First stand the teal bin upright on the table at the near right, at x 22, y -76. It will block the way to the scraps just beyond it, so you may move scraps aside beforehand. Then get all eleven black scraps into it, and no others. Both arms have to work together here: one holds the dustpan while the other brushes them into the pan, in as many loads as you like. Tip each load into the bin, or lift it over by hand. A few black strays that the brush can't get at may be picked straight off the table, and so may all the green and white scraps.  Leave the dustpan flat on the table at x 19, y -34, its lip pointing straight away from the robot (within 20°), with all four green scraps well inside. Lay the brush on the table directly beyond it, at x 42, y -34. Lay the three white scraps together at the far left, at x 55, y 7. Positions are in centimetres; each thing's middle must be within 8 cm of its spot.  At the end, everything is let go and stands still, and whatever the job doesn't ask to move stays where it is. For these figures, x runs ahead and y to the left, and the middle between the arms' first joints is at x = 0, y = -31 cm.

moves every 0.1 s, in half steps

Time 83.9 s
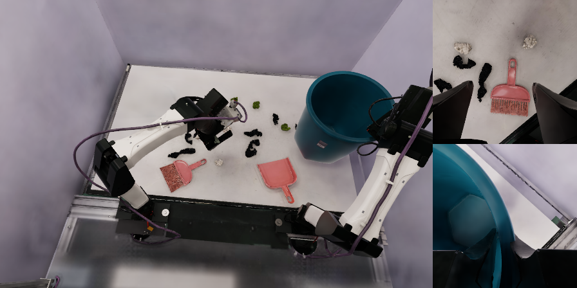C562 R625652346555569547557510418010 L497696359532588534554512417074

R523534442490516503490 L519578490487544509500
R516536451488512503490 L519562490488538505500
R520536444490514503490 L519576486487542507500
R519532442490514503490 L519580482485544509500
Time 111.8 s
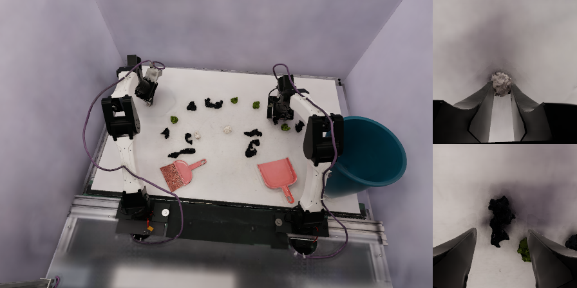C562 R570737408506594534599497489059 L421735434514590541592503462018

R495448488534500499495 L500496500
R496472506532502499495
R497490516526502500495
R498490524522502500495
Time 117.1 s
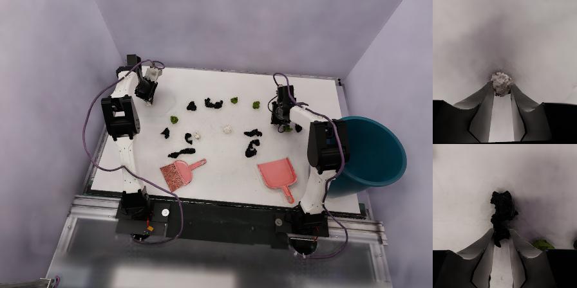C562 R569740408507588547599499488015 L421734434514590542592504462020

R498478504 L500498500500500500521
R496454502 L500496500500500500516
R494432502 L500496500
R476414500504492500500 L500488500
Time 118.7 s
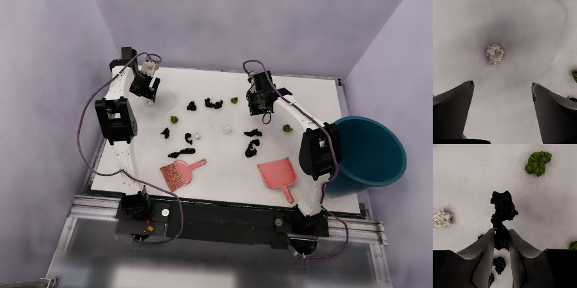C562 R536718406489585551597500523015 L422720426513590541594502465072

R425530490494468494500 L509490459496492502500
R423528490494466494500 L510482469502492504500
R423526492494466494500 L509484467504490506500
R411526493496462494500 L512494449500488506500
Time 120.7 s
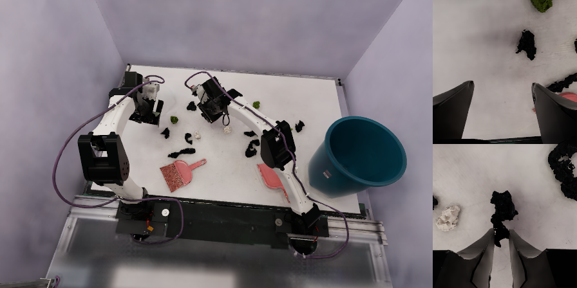C562 R487729400467587536572499570015 L431710387504590543599503484072

R480546500502492500500 L497512486496494506500
R486552497500494498500 L497512488496496506500
R490560495498494498500 L497512488496496506500
R493568493496494496500 L499512488496496506500
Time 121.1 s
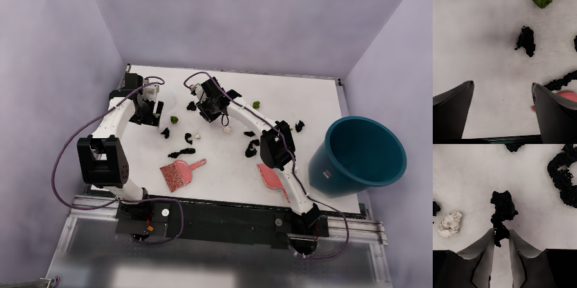C562 R486729401465586538571499570015 L432710385503590543599503486072

R495566490496494494500 L497514490496496506500
R495562490496494494500 L498514494496496506500
R495560490496494496500 L496514496496498504500
R495560490496494494500 L494514500496498504500
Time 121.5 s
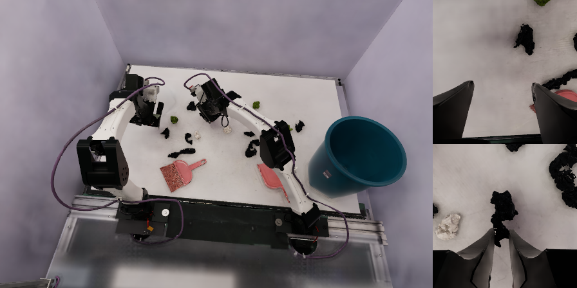C562 R486731402465586538571498570015 L432710384503590543599504486072

R497558488494494494500 L494514500496498504500
R495552490494494494500 L494514500496498504500
R495550490496494494500 L494514500496498504500
R495548490496494496500 L496514500496498504500
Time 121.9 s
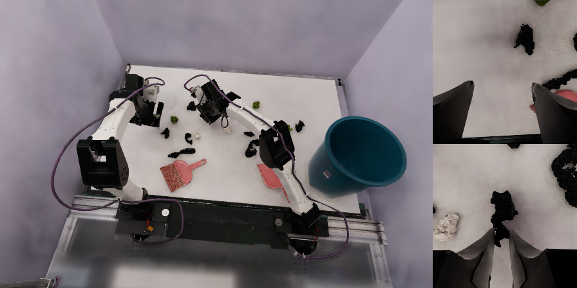C562 R486732401465586537571499570015 L432710384502590543599504486072

R495544490496494496500 L494514500496498504500
R495542490496494496500 L496514500496498504500
R495544490496494496500 L496514500496498504500
R495544490496494496500 L496514500496498504500
R495544490496494496500 L496514500496498504500
R495544490496494496500 L496514500496498504500
R495544490496494496500 L496514500
R497542490496494496500 L498512500
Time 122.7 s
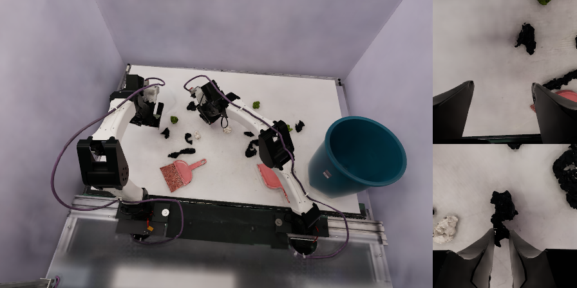C562 R485734401465586537571499571015 L432711384501591542599505487072

R497536488496494496500 L498510502
R499520492 L500510502
R498504498 L500508504
L500508504
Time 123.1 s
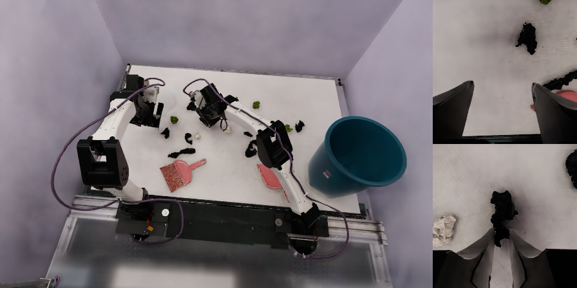C562 R485738400466587535570499572015 L431711384501591542599505488072

L500508504
L500508502
L500508502
L500508502
L500508502
L500508504
L500508502
L500506502
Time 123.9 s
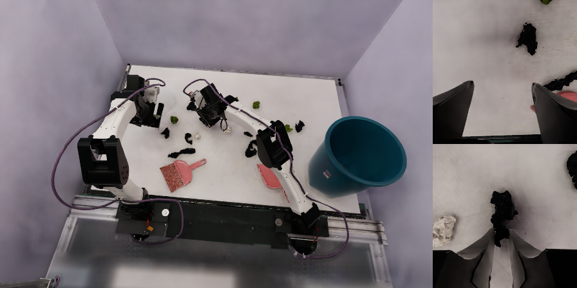C562 R485738400465587534569499572015 L431712384501591542599505488072

hold
hold
R500496500500500500521
R500494500500502500521
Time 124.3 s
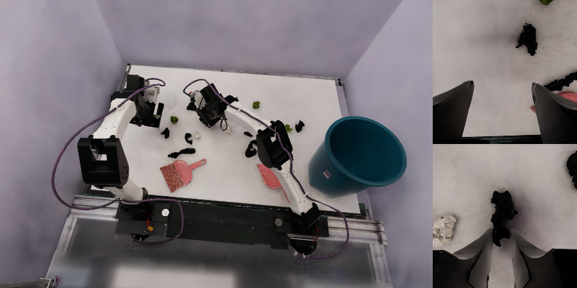C562 R485738400465587534569499572027 L431712384501591542599505488072

R500494500500502500517
R500492500
R500484500
R500476500
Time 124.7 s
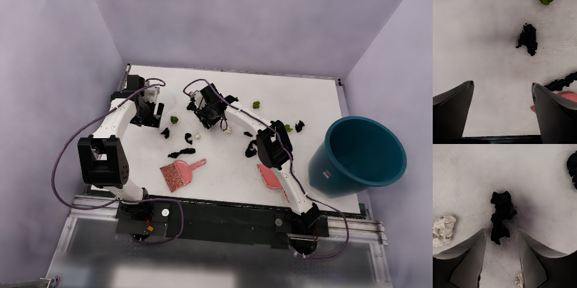C562 R485738400465587534569499572036 L431712384501591542599505488072

R504454498 L510500499498506500511
R506432496 L518502501498510500511
R515408491502504502500 L544506502496520502509
R525388484504508504500 L564508503494530502500
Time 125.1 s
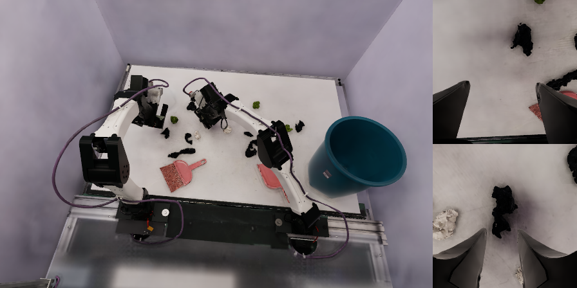C562 R486736398467589532569499572036 L435713384502592540598505483083

R544380472506512506500 L581508506494538502500
R557374463508514505500 L585504507494542502500
R559390465508516505500 L571496510498538502500
R558400471511520507500 L567492511498536502500
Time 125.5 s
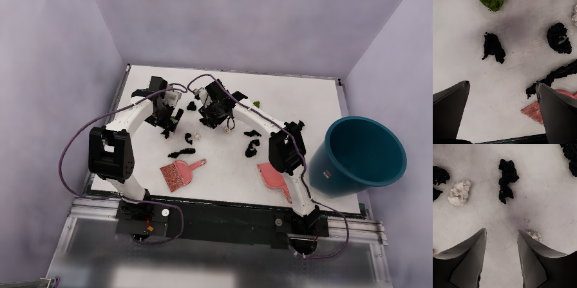C562 R492723391467588534570499572036 L448717384507593535593506464083

R562414475511522507500 L565492507496536500500
R572420472511524507500 L569494509496536500500
R555428488511522507500 L550494504496528500500
R553418490515522509500 L552494500494528500500
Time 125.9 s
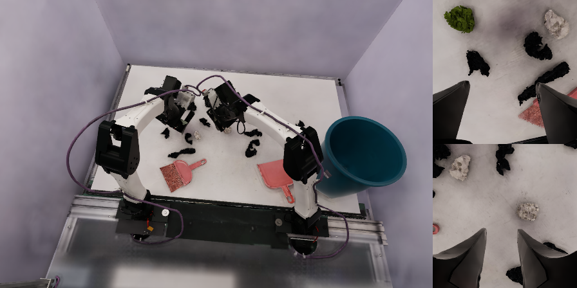C562 R501716385468587537574499568036 L458718385511594533587507450083

R553416488515522509500 L556494498494530498500
R568420472513524507500 L568494501492534499500
R557428481511522507500 L556494498494530498500
R559424481511522509500 L550502496492526499500
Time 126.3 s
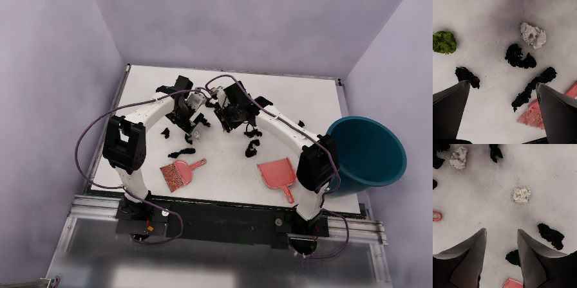C562 R507709381468585541577498564036 L467720386514594530580507440083

R563426479511522507500 L546508496494522498500
R574432466506524506500 L552512500494524498500
R560440475506522506500 L546508498496520496500
R562436473506522506500 L540514501498516496500
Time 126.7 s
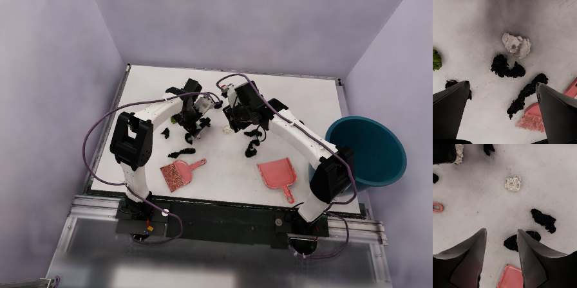C562 R514699377467582547581498559036 L473724385515596524573506432083

R566440467506522504500 L533516505500510494500
R579442458504524502500 L535526511502508494500
R566450467502522502500 L531522508500508494500
R568444466504522504500 L525526506500506496500
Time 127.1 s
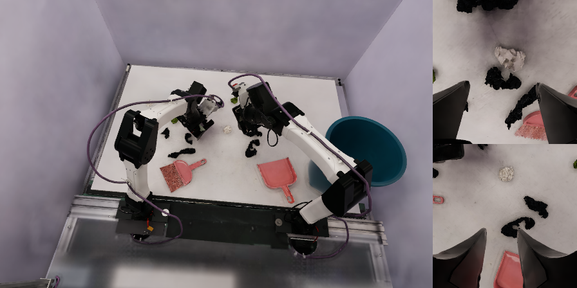C562 R522691373468579552584498554036 L477728385516596524571506430083

R569448464504522502500 L516526503500504496500
R579450456502524502500 L514532501
R565456463502520502500 L510528499
R567452462502522502500 L508524499
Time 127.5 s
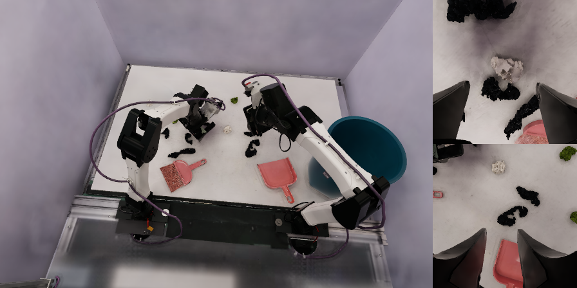C562 R529683368470577556587498550036 L478733386516596524570506429083

R569454460500522502500 L506520502
R579454454500524500500 L506520500
R565460463500522502500 L504516498
R565452459502520502500 L504512498
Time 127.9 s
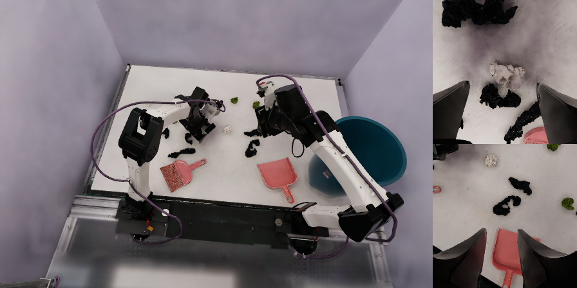C562 R537677363472576559590498544036 L478736386517596524570506429083

R567452459502520502500 L506506498
R575446456502522502500 L504504498
R561446463504520504500 L504504496
R561436461506520506500 L504504494
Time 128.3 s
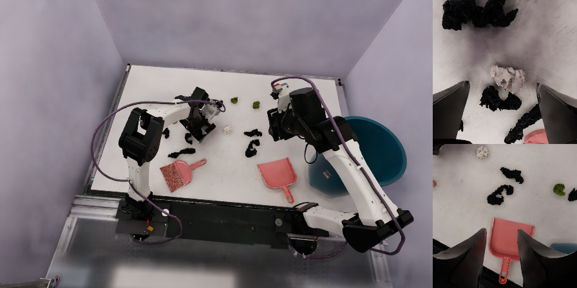C562 R546672357476576561592498539036 L479736386517595525570506429083

R561434459506520506500 L504502494
R573430454506522506500 L504502494
R555442463506518506500 L502502494
R555462459502516504500 L504502494
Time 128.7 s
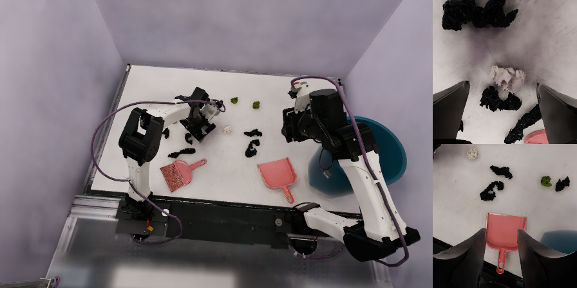C562 R555664353480573565595498531036 L479736387517595525570506429083

R553482456498514502500 L502502494
R547522464490512499500 L502502494
R536552471486510497500 L502502494
R518568478484504495500 L504502494
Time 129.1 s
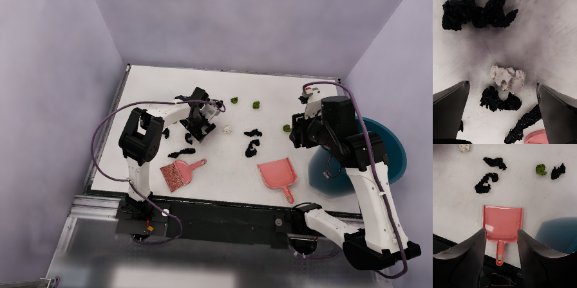C562 R561668348483575564597500526036 L479736386517595525570506429083

R511584489481502493500 L504502494
R508574499486502495500 L502502494
R506566506492504497500 L502502494
R505550508496504498500 L504502494
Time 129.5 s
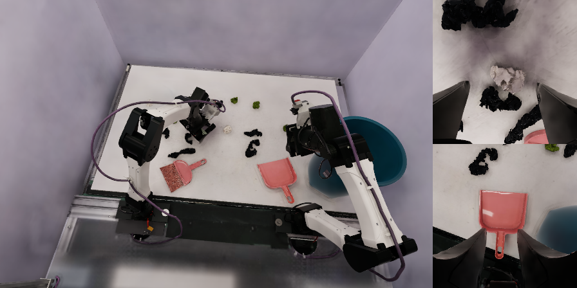C562 R561683346486583554596500526036 L479736386517595525570506429083

R503526510 L504500494
R503516510502504500500 L504500496
R505512510 L504500494
R505516508500504498500 L504500496
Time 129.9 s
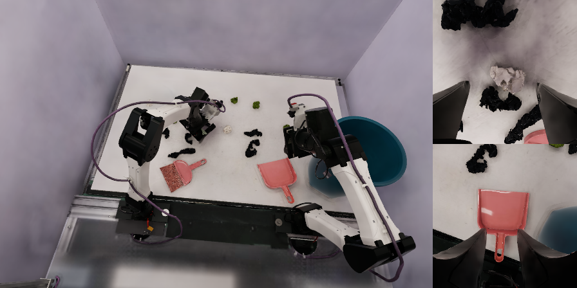C562 R561687346486584552596499526036 L479736386517595525570506429083

R506518506 L504500496
R504514506 L504500494
R507514507500504498500 L504500496
R506512506 L504500496
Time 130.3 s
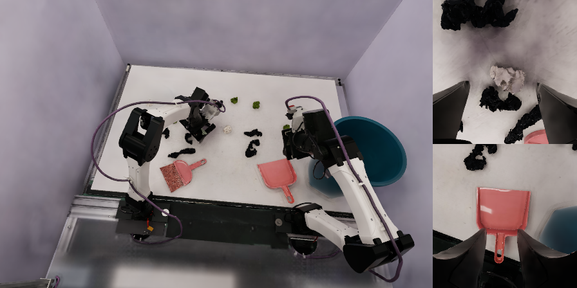C562 R561691346487585551596499526036 L479736386517595525570506429083

R507508507 L504500496
R504510506500504498500 L504500496
R506506506 L504500496
R506502506 L504500496
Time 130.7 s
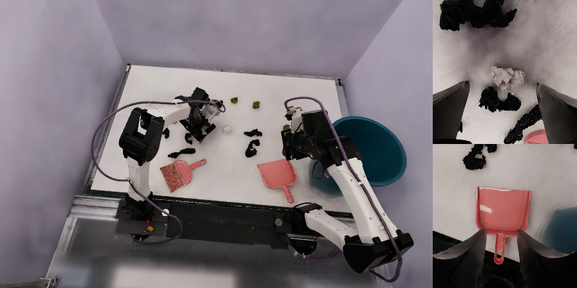C562 R561692346487585550596499526036 L479736386517595525570506429083

R506500506 L502500496
R506500506
R506500504
R506500506
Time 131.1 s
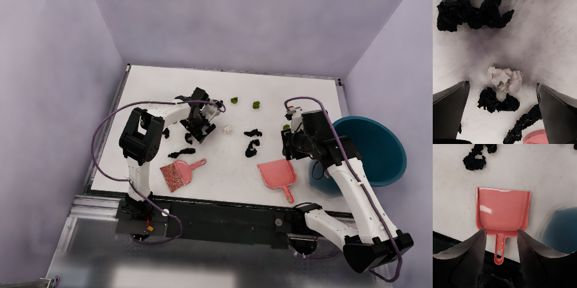C562 R561692346487585550596499526036 L479737386518595524570505429083

R506500504
R506500504
R508500505
R506500506
R508500505
R506500504
R506500504
R506500504 L500498500
R506500504 L504498502
R506500504 L508498503
R506500504 L513498507
R506500506 L515496509
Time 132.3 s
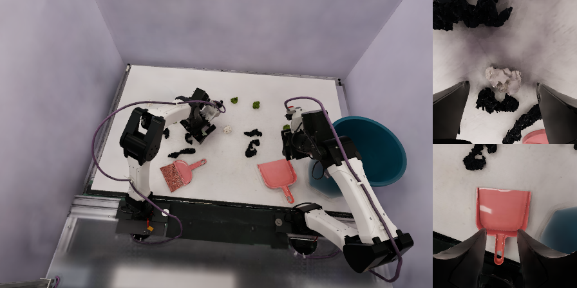C562 R561692346487585550596499526036 L479737385518596523570504428083

R508500505 L515492511
R506500504 L513492511
R506500504 L511492509
R506500504 L509492509
R508500505 L511492509
R508500505 L509492509
R506500504 L509492509
R506500504 L509492509
R506500504 L511492509
R506500506 L509492509
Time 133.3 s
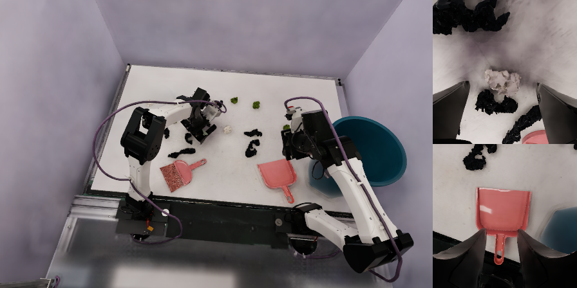C562 R561692346487585550596499526036 L480737386518596522569504428083

R506500504 L509492509
R506500504 L507494507
R506500504 L507494507
R506500506 L505494508
R508500505 L505494508
R508500505 L507492507
R506500506 L505494508
R506500504 L505494508
R506500504 L505494508
R506500504 L505494508
R506500504 L505494508
R506500504 L505494508
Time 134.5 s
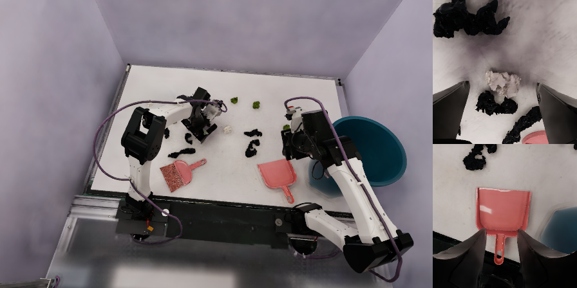C562 R561692346487585550596499526036 L481737386518596523570504428083

R508500505 L504496504502500500494
R508500505 L502498502500500500494
R508500505 L500500500500500500488
R506500504 L500500500500500500488
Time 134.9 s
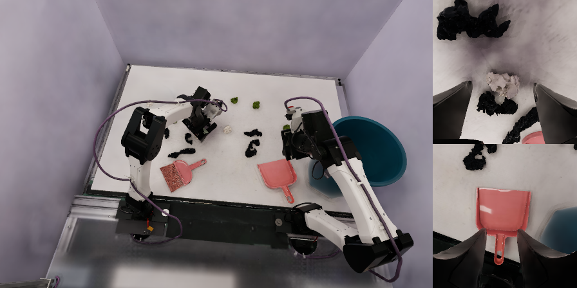C562 R561692346487585550596499526036 L481736387518595524570504428073

R506500504 L500500500500500500488
R506500504 L500500500500500500488
R506500504 L500500500500500500488
R506500504 L500500500500500500488
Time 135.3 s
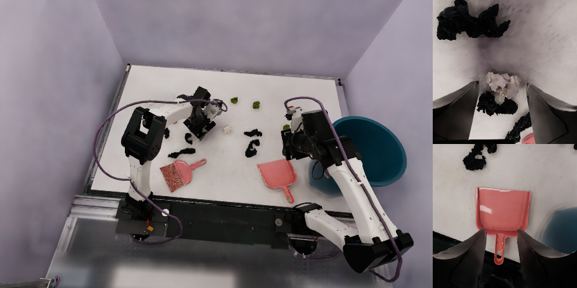C562 R561692346487585550596499526036 L481736387518595523570504428058

R504500504 L500500500500500500488
R504500504 L500500500500500500488
R502500502 L500500500500500500488
R504498502 L500500500500500500488
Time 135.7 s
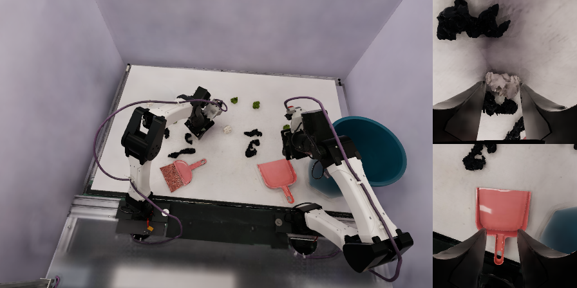C562 R561692347487585550596499526036 L481736387518595523570504428040

L500500500500500500488
L500500500500500500489
L500500500500500500493
hold
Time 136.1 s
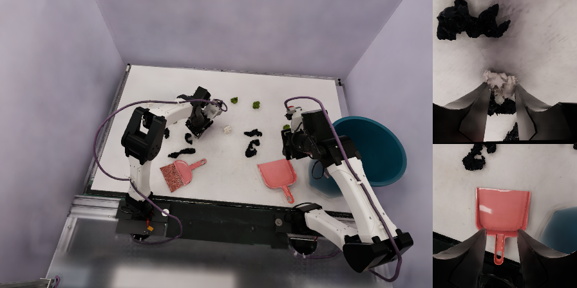C562 R562692347487585550597499526036 L481736387518595523570504428028

hold
hold
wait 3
R498510500498500500540 L500492500500500500495
R498524500494500498540 L500484500500500500495
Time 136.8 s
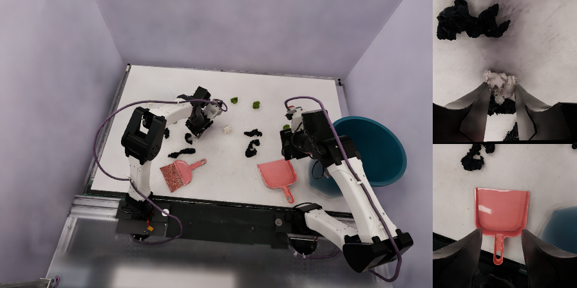C562 R562692347488585550597499526060 L481736387518595523570504428028

R496552502484502495537 L498460500500500500495
R494580502473504494510 L496442500500498500508
R494570502477504494506 L496446500
R487568509480514498500 L483434509504496498500
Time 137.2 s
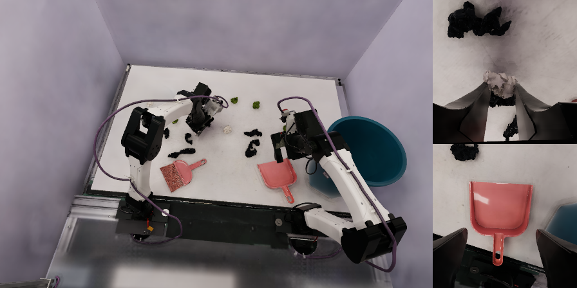C562 R563703347492591540597498524083 L482732388518596523570504428028

R475560516482522499500 L469422519506492498500
R473548516486520501500 L468426521506492496500
R469544519486526501500 L455428540511488493500
R467532519490532503500 L440438551513484493500
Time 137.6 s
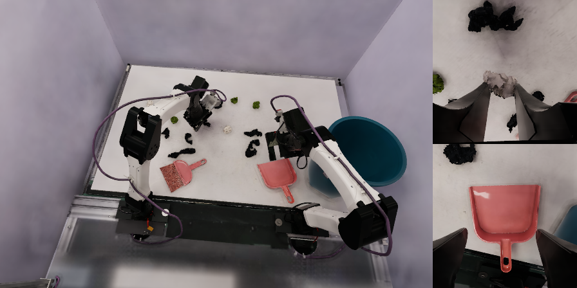C562 R560710349496594533599499515083 L479726391518595524573504431028

R462526523492536503500 L432444558513484493500
R460524527492540503500 L429452568515482491500
R459514533494540502500 L430460572515484491500
R459506539498542504500 L430474574515484491500
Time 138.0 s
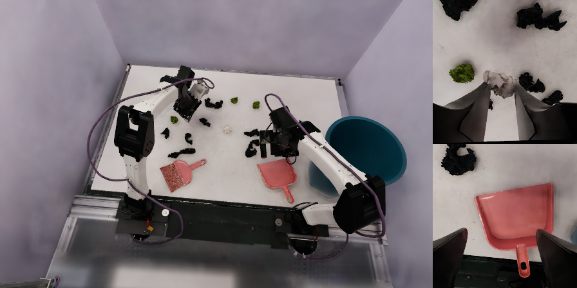C562 R555717352502596527600498500083 L469720401518593531580505440028

R467496533502534504500 L447484558513490493500
R466500529500534504500 L447494560512490495500
R466502527498534502500 L447500566512488495500
R460506531496536502500 L440496581515486493500
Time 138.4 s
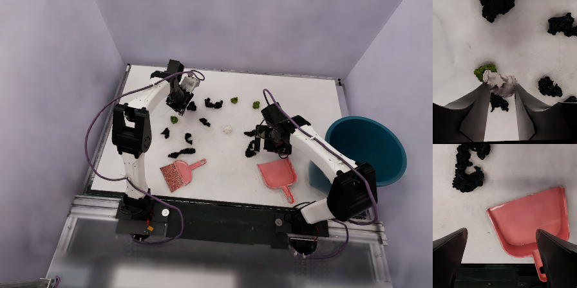C562 R551719357505597525599499485083 L461719409517592535585505447028

R468506523496530500500 L445494571515488493500
R470508521496530500500 L441492571517486493500
R470508521496530500500 L444490575517486493500
R464512523494532500500 L439490585519486492500
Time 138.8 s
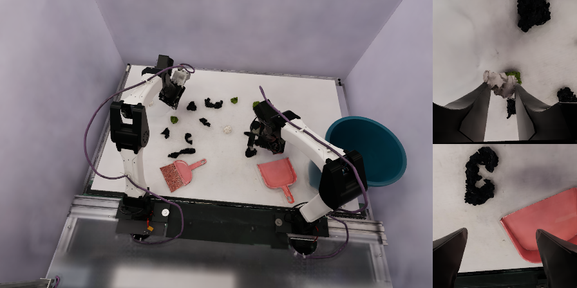C562 R546722361507597522596500472083 L453719417517590541589504454027

R471512516494526498500 L446492575517488493500
R475518512494522498500 L441494571515486493500
R477522510496520498500 L440492573515486493500
R473528514496518498500 L437488585517482493500
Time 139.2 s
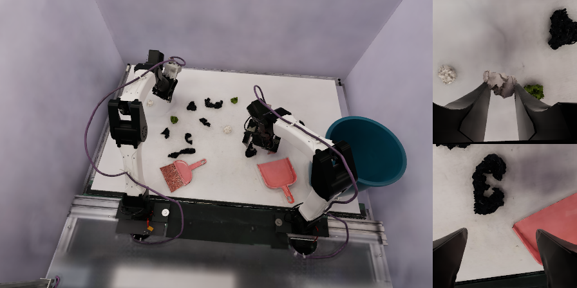C562 R543727364509598518593498463083 L445719428516587546592504461027

R475522514498514498500 L443492567515484493500
R475526516500510498500 L441502563513484493500
R477530516504506500500 L441510563511484493500
R479532516504504500500 L445510571513486493500
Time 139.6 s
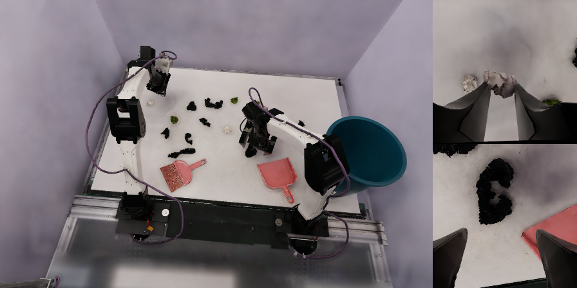C562 R540732366510598516591498459083 L437720437514585551595503468027

R483536511 L447524562512488495500
R490536503 L453532544510492495500
R496536494 L463530539510494497500
R499530488 L473518536512496497500
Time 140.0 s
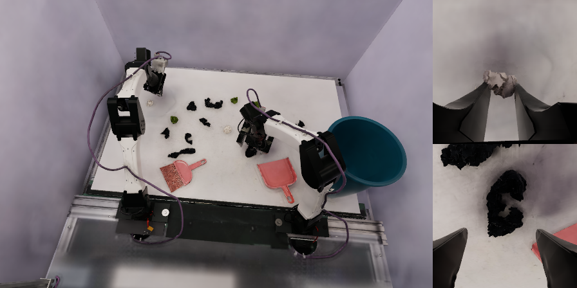C562 R539736369508598519591500458083 L432727441513585551596502472027

R501526486496502494500 L479512536514498497500
R501522488498502494500 L480508532514498499500
R503520486496502494500 L480506530514498499500
R505520484496502494500 L480512526510498499500
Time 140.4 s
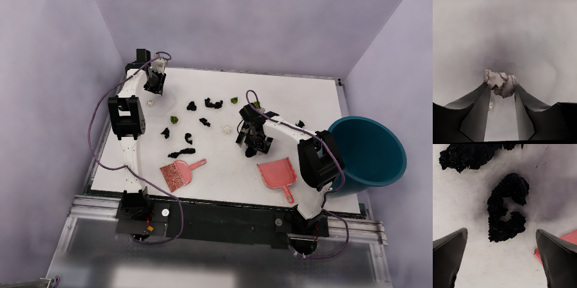C562 R538738369508598519591501458083 L431728443513584553596502472027

R505518484496502494500 L480520520508498499500
R505516482496502494500 L479520514506498500500
R505514482496500494500 L479518514506498500500
R505514482494500494500 L481518512506498500500
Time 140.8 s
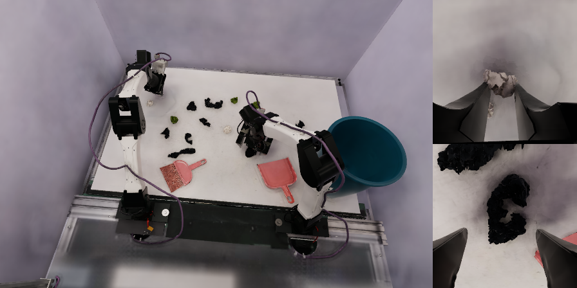C562 R538739369508598520591501458083 L431730444513583554596503472027

R505512484494500494500 L481518510506498500500
R505512482494500494500 L483518507
R505512482494500494500 L483516507
R505510484496500494500 L481510510
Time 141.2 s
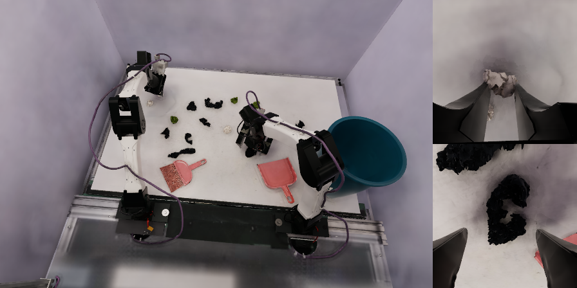C562 R538739369508598519591501458083 L431732444513583554596503472027

R505510484496500494500 L481510510
R505510482496500494500 L483510507
R505510482494500494500 L483508507
R505510482494500494500 L481508508
R505508482494500494500 L483508507
R505508482494500494500 L483508507
R505508482494500494500 L481508508
R505508482494500494500 L483508507
R505508482494500494500 L483510507
R505508482494500494500 L483510507
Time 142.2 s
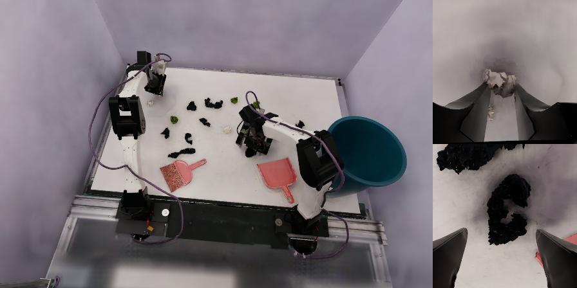C562 R538739369508598519591501458083 L431732445513583554596503472027

R507508483496500494500 L483508507
R507506487496502494500 L483508507
R507504491 L483508507
R504502496 L483508507
